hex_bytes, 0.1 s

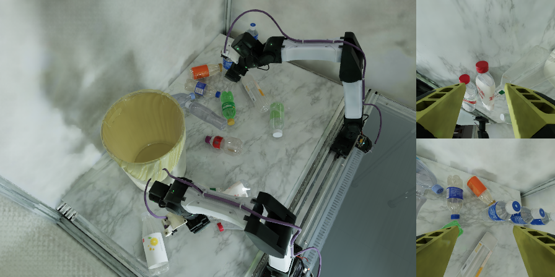R 95 847 851, -41 71 57, 44 -39 81, 87. L -48 933 260, 15 99 9, -54 1 84, 61. Camera 1029, -1 86 51, 100 1 0

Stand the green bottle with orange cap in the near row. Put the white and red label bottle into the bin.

7F978C80E8717DA6A91278008008008008008005A5
